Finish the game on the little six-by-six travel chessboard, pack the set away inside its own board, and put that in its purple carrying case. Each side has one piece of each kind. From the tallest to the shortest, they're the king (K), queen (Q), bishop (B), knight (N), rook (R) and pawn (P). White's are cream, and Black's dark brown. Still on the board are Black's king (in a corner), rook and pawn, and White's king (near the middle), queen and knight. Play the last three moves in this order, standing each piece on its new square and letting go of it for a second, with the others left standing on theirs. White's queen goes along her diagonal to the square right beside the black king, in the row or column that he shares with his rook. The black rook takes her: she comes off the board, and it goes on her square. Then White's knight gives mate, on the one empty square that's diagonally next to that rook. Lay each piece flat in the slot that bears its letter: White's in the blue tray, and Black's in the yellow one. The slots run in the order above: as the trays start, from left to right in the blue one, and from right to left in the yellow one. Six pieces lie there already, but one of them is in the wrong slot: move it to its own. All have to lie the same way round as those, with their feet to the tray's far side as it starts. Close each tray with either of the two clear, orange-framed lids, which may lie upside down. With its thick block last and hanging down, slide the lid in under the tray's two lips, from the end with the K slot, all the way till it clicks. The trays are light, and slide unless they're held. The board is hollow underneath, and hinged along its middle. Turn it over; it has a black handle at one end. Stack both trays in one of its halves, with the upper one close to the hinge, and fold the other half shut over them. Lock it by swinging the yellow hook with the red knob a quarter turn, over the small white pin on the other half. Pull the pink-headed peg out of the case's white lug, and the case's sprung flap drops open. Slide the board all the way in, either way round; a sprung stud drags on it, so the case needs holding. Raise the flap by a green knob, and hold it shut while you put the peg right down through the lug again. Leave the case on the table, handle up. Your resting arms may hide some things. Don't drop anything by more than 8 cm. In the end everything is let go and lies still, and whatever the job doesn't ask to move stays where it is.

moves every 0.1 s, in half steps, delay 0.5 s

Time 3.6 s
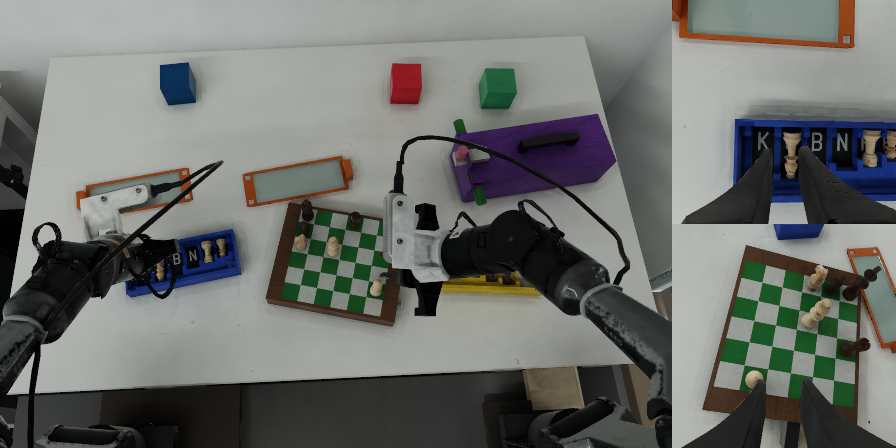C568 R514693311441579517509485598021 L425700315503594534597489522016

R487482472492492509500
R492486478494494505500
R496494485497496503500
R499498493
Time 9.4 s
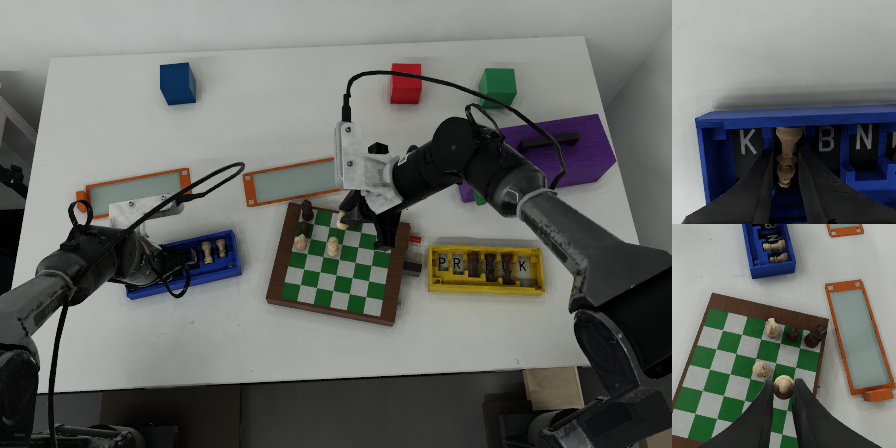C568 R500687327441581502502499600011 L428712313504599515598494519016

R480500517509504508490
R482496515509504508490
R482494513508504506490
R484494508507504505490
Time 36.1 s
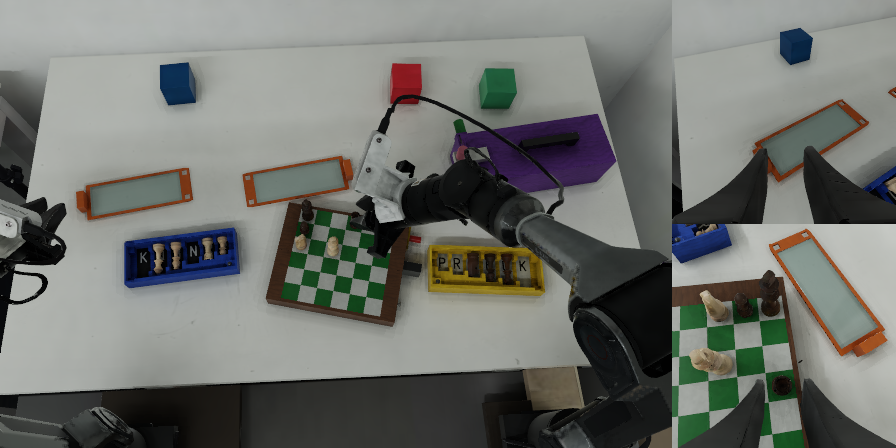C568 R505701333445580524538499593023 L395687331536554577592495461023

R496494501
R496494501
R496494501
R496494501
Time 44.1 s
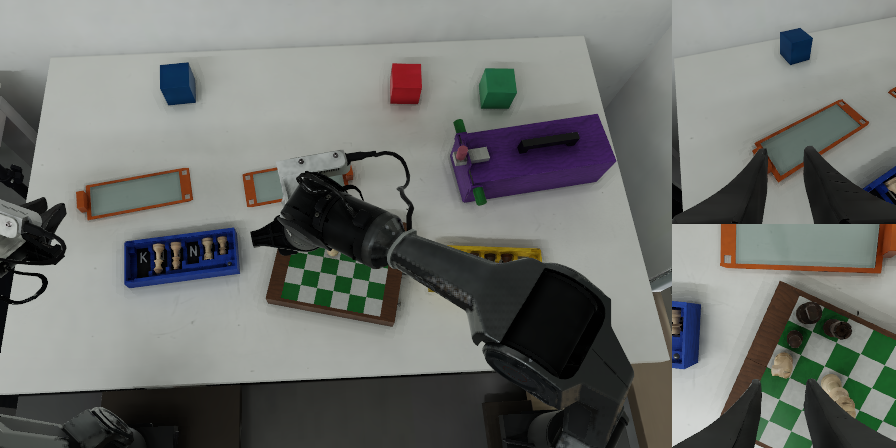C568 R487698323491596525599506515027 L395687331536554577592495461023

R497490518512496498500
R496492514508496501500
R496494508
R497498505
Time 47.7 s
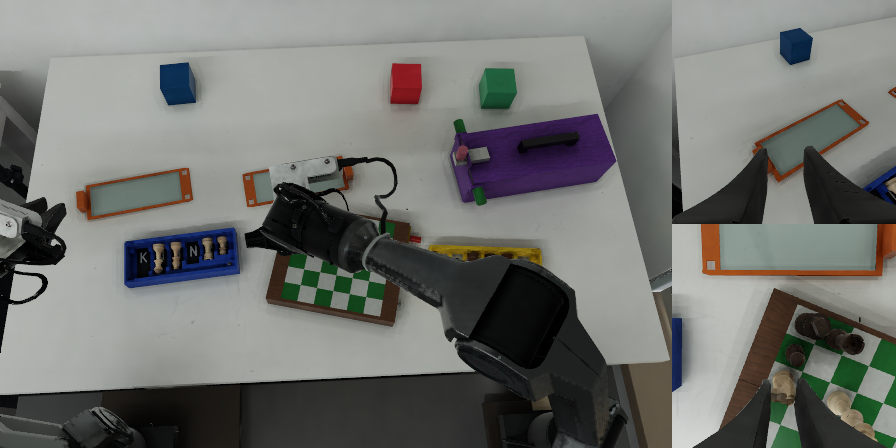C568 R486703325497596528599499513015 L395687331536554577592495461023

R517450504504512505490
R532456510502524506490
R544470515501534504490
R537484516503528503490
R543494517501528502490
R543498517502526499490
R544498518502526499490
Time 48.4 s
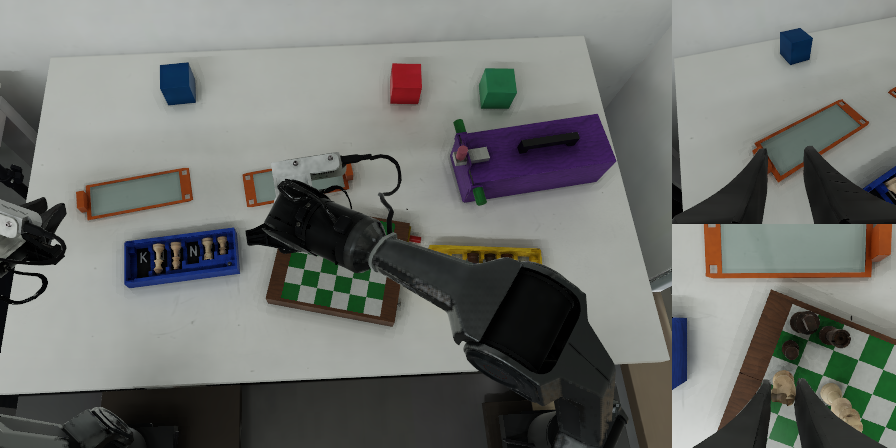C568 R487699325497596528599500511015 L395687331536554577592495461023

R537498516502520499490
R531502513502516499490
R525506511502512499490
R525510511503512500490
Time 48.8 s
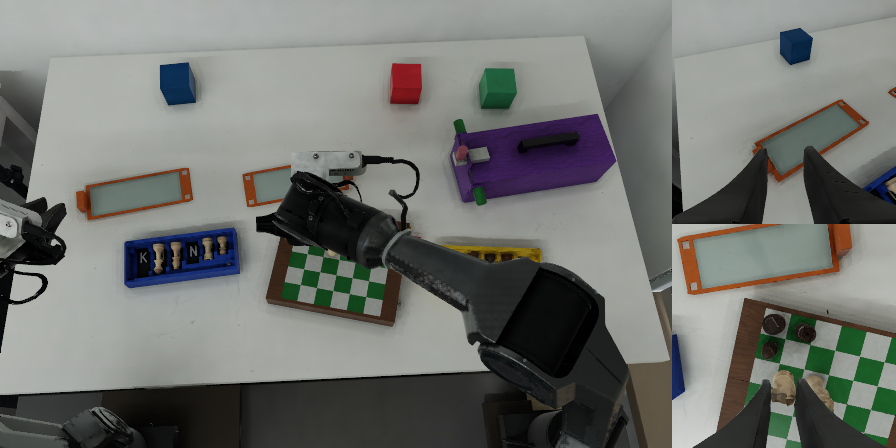C568 R492697326500596528600502496015 L395687331536554577592495461023

R522512511504512499490
R519512513504512499490
R517508514504510502490
R513506513503506500490
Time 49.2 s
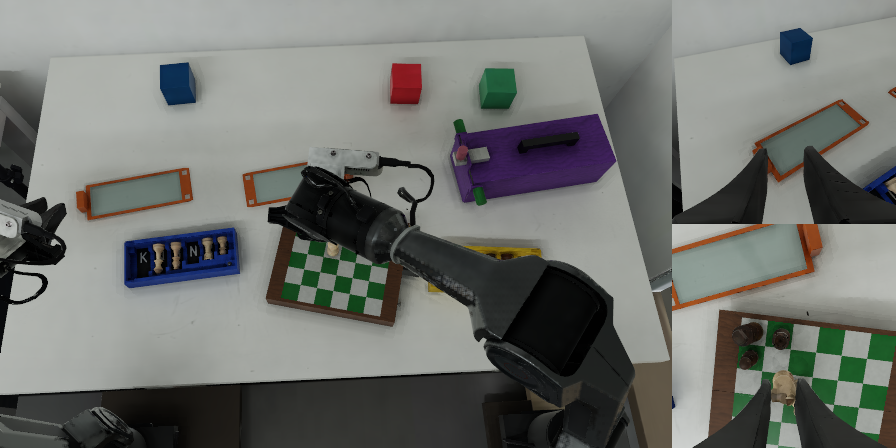C568 R495697327502596528599502487015 L395687331536554577592495461023

R512504511
R509500511
R508500509
R508500509
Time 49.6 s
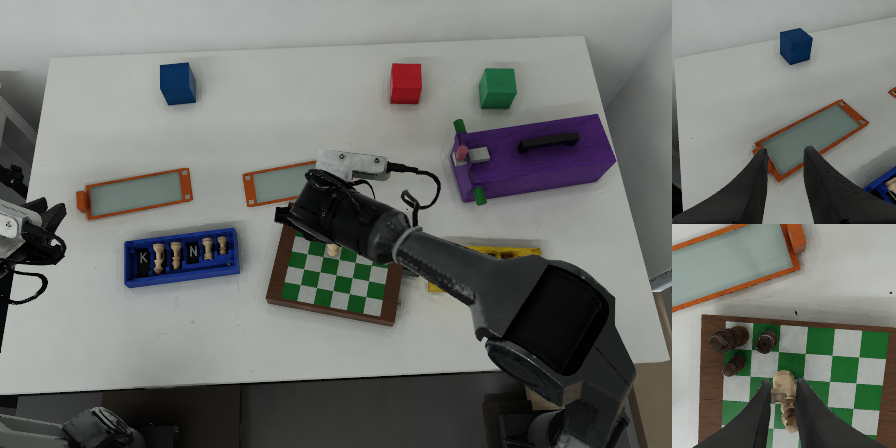C568 R498699327504596528598501482015 L395687331536554577592495461023

R506500508
R505502506
R503500503
hold
hold
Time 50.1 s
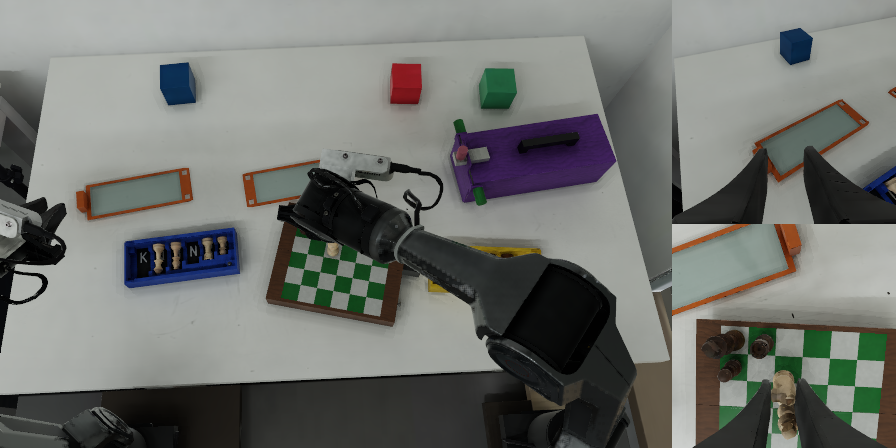C568 R499700328505596528598501480015 L395687331536554577592495461023

hold
R501506502
R503512503499500498490
R504514505
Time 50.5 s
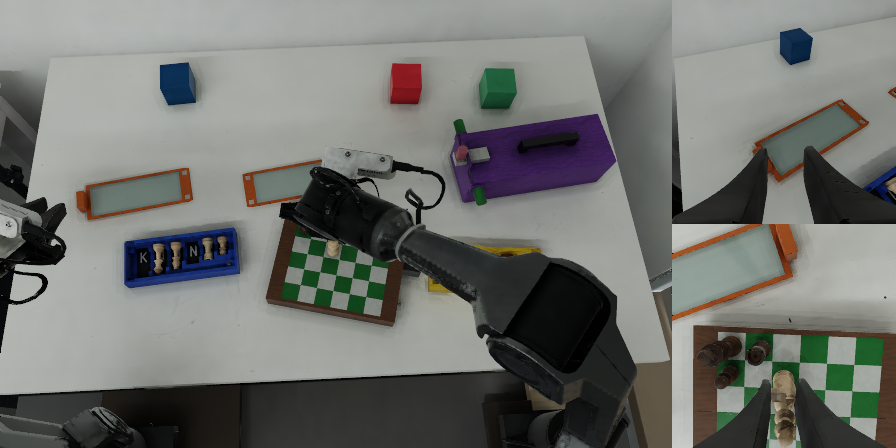C568 R500700329505596529598501479015 L395687331536554577592495461023

R503518503497500497490
R503524500496500495490
R502522499496500495490
R500516500
R500510500
R500506500
R500506500
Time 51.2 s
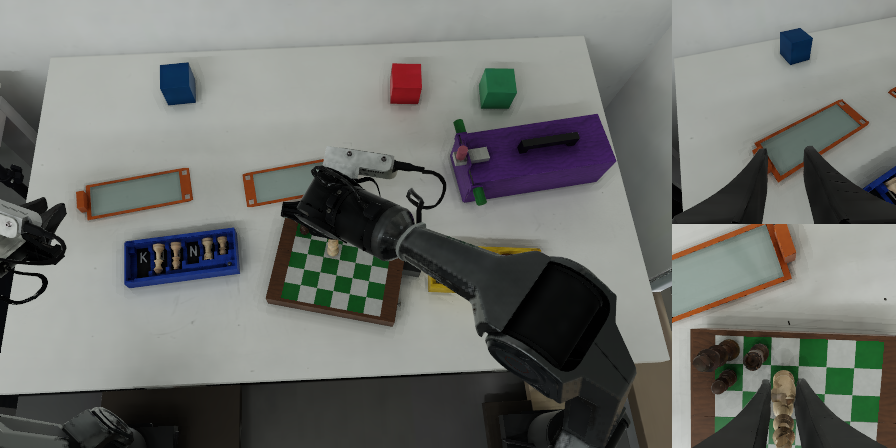C568 R500701329505596528598501479015 L395687331536554577592495461023

R500506500
R498504501
hold
hold
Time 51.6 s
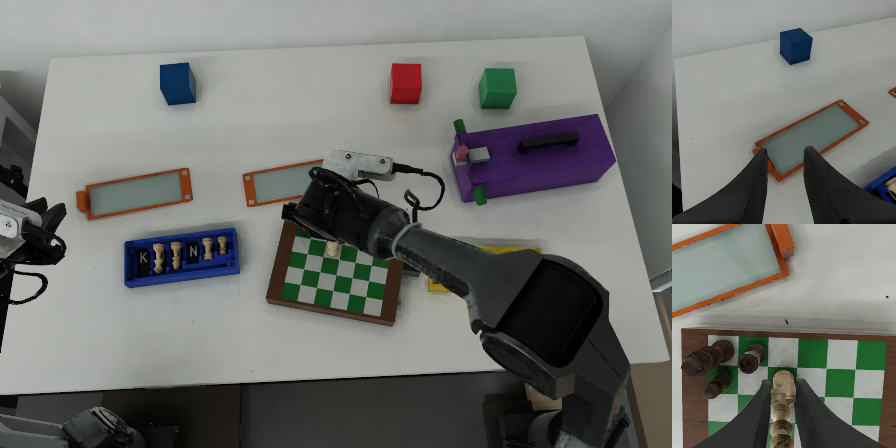C568 R500703329507596527598499479015 L395687331536554577592495461023

hold
R500500500500500500514
R500500500500500500507
hold
hold
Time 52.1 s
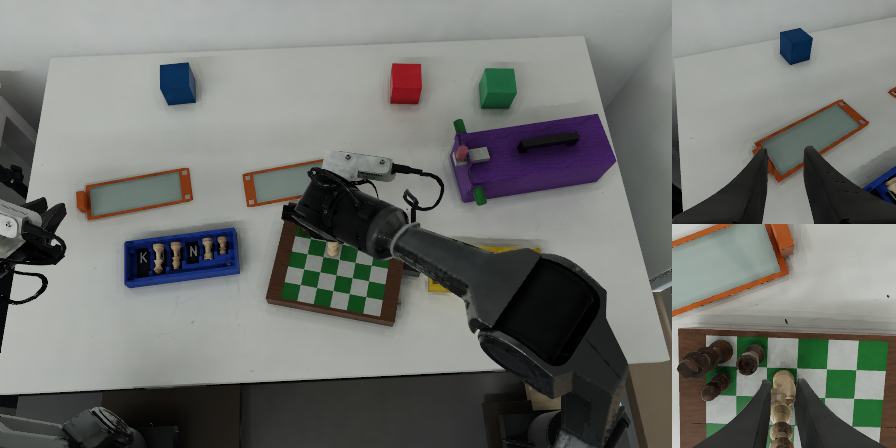C568 R500703329507596527598499479015 L395687331536554577592495461023

hold
hold
hold
R500482500503500503500
R500466500505500506500
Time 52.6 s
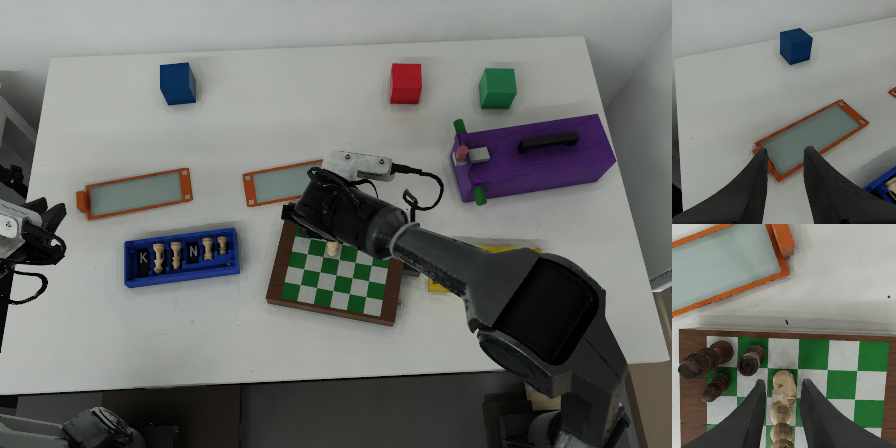C568 R500703329507596527598499479022 L395687331536554577592495461023

R500458500504490507500
R500458500502482509500
R500472497495470507500
R499482496491462508500
R495490494488456507500
R493490495488452507500
R491490495489450509500
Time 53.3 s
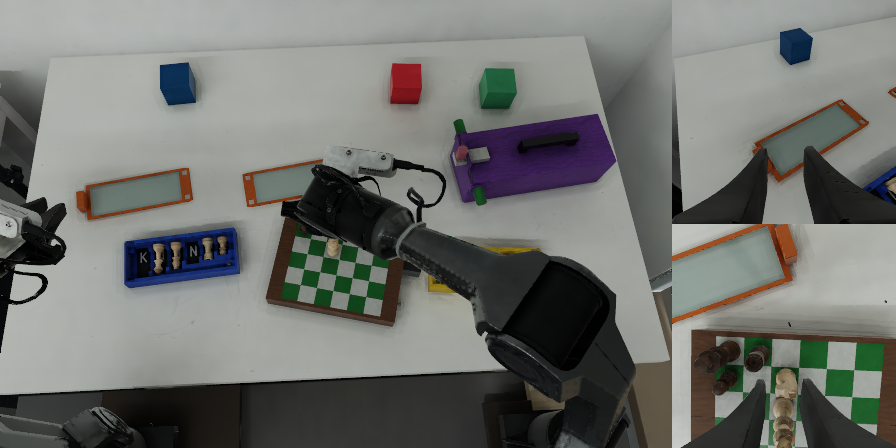C568 R500700330504596529598501481022 L395687331536554577592495461023

R487484497492450512500
R484482500494450515500
R484478500496450517500
R483478501498450520500
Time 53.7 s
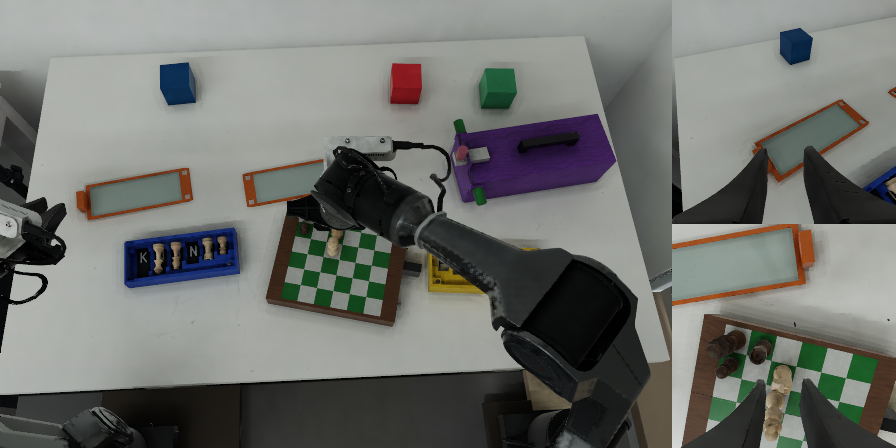C568 R501697330497597524600503501022 L395687331536554577592495461023

R482476500499450521500
R480474501501452523500
R477474501502452524500
R478474502503452526500
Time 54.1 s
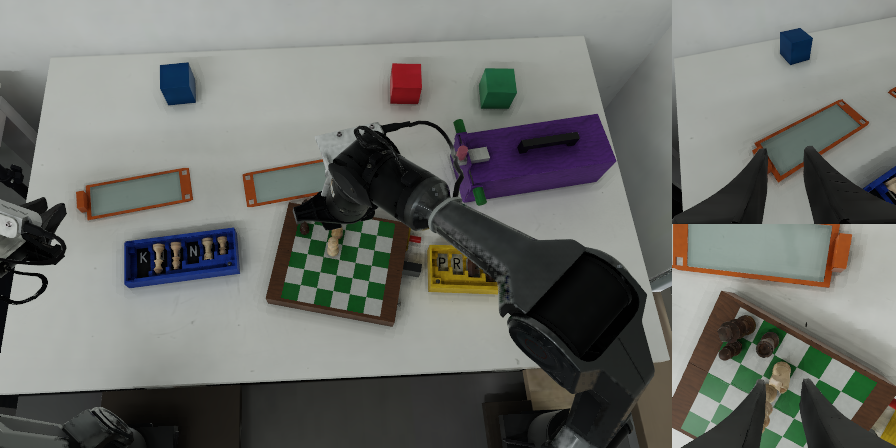C568 R500697330488598516596507528022 L395687331536554577592495461023

R479476499506454526500
R477478498506454526500
R477480498507454528500
R476482496509456529500
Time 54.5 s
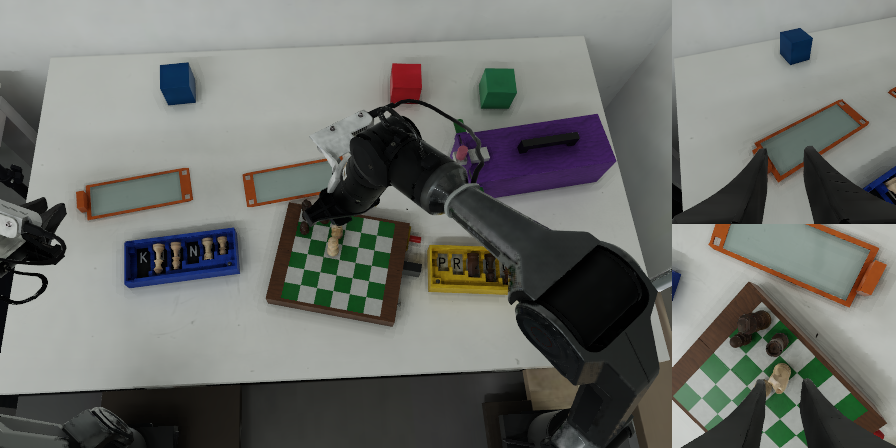C568 R500696331479597511585513551022 L395687331536554577592495461023

R476486496509456529500
R476490494509458529500
R476492494509458529500
R476496494510460531500
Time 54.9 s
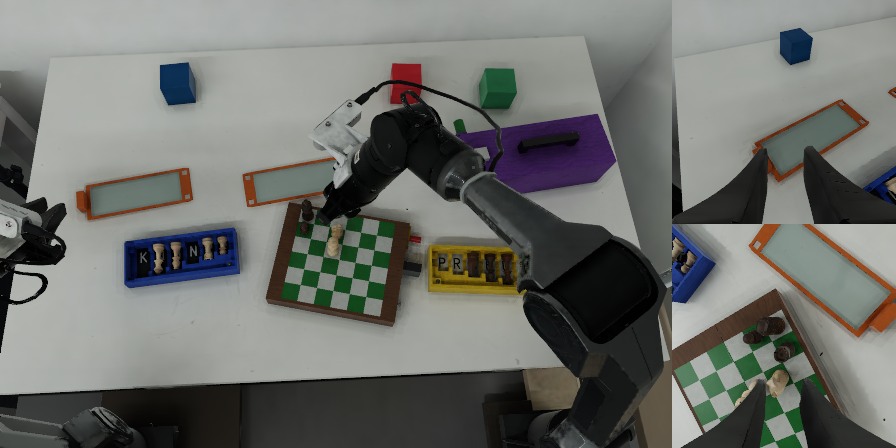C568 R498693333465594506564519575022 L395687331536554577592495461023

R476498494510460531500
R475502492511462532500
R475502492513462534500
R474506491513464534500
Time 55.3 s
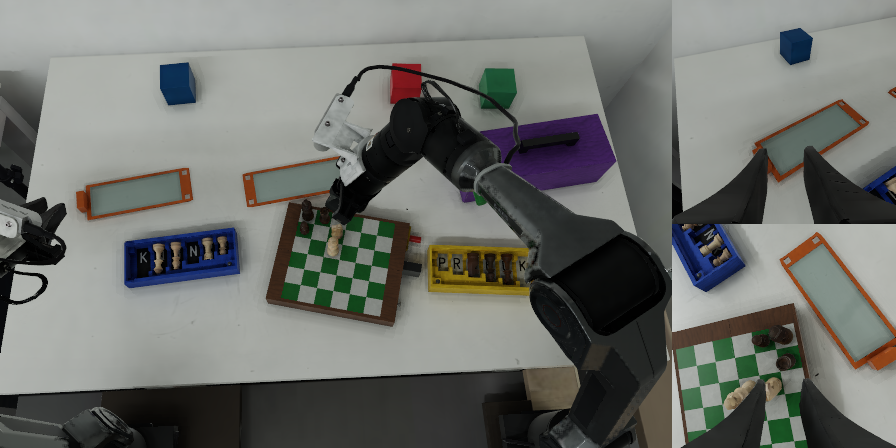C568 R497692335454589503540518590022 L395687331536554577592495461023

R475506492513468534500
R475502492507480528500
R475500492505486525500
R475498492502488524500
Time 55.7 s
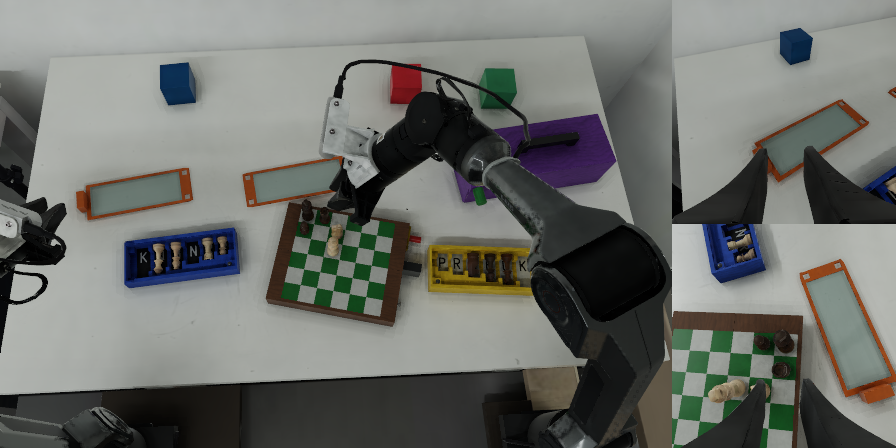C568 R496693336445583499515511598022 L395687331536554577592495461023

R477500491503488526500
R478502489503488526500
R478496489498494523500
R477490491494500518500
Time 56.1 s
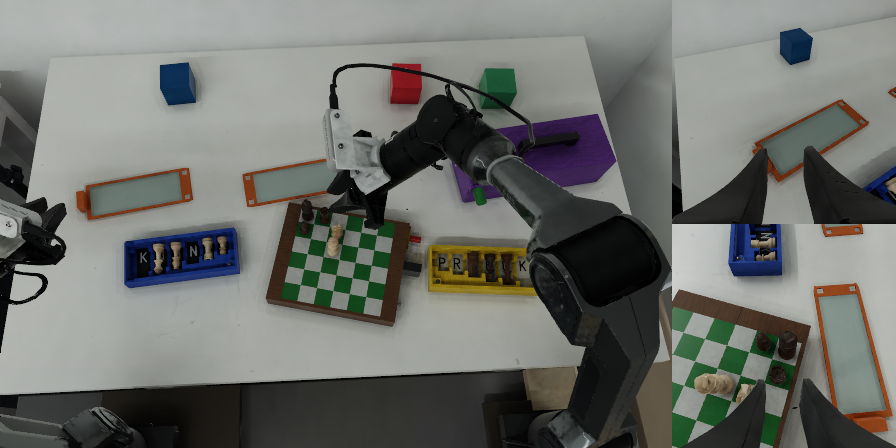C568 R495696336437578495494501600022 L395687331536554577592495461023

R478484489490504516500
R478482489489504515500
R478482489489506515500
R478482489489506515500
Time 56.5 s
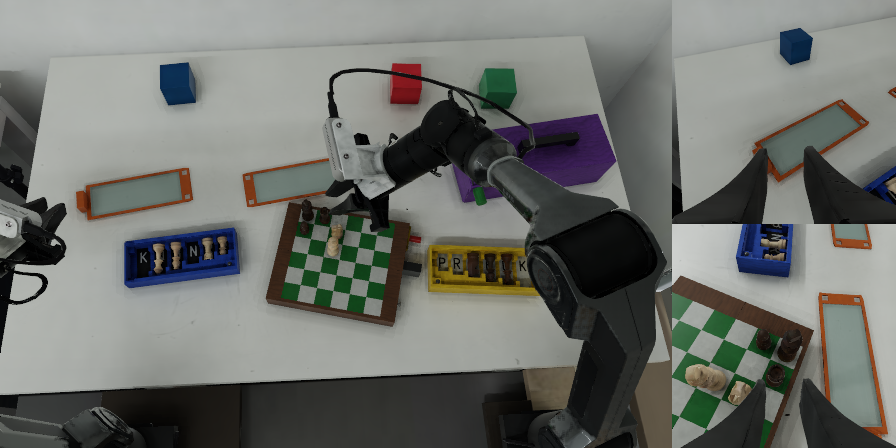C568 R495698336433574494484494599022 L395687331536554577592495461023

R480482488489504515500
R484486490492502512500
R490490491494502508500
R496496495
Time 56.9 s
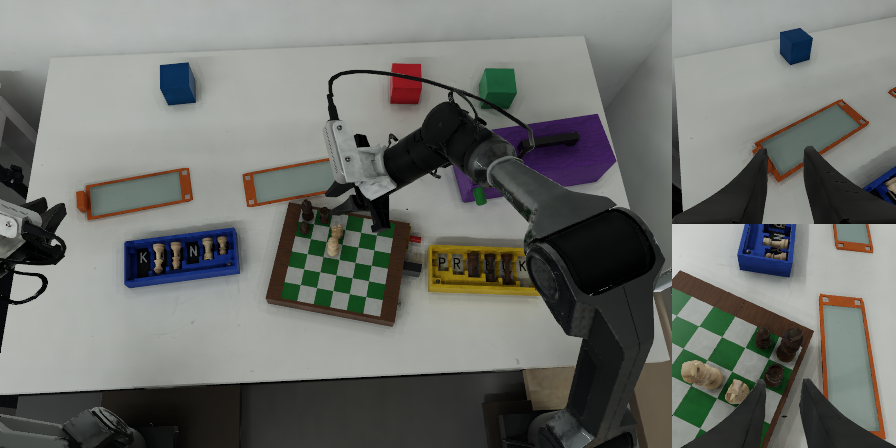C568 R495699336432573494483492598022 L395687331536554577592495461023

hold
hold
hold
hold
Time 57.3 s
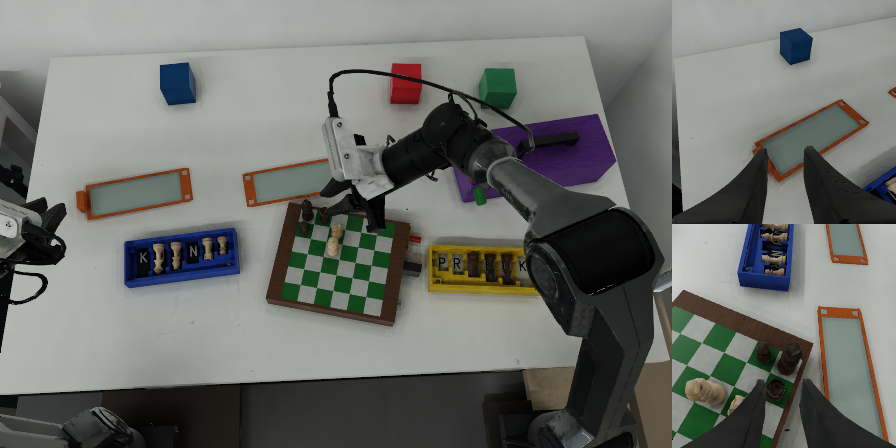C568 R492697335429570493485495599022 L395687331536554577592495461023

R500510497497500500500
R499518496
R499518496
R500520497497498500500
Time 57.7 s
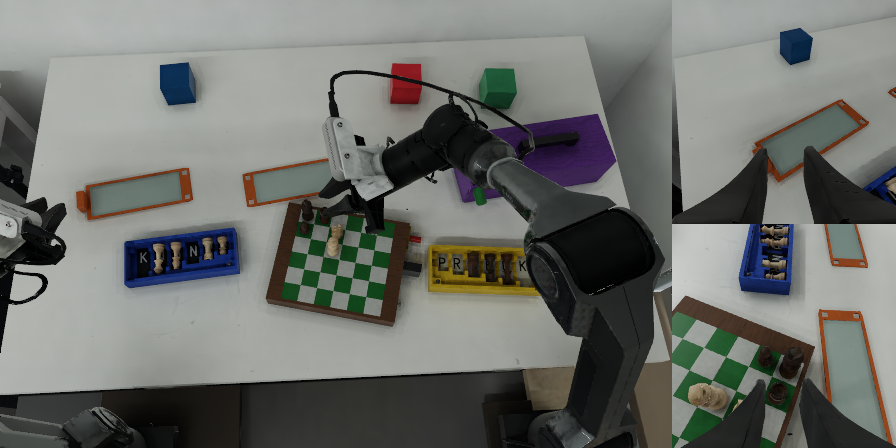C568 R492697335428569492486496599022 L395687331536554577592495461023

R498520501497500497500
R500520503497500497500
R500520503496500498500
R498520504
R498516504
R497506505
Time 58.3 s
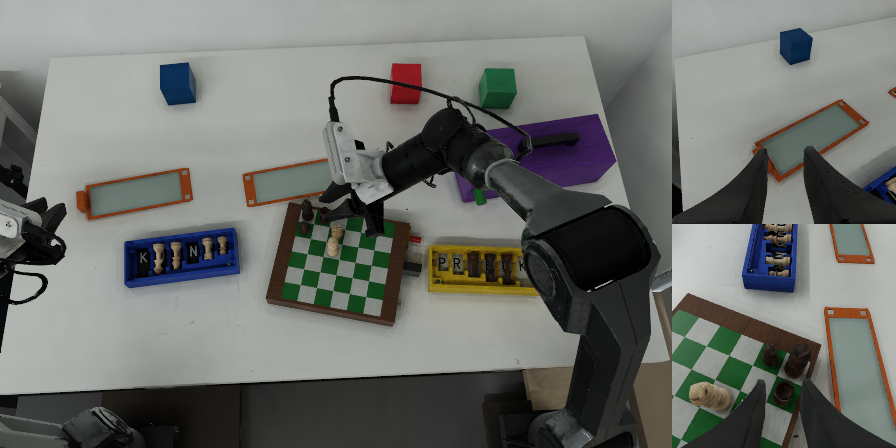C568 R492699334428568491486498599022 L395687331536554577592495461023

R498500507
R499500506
R499500506
R498500507
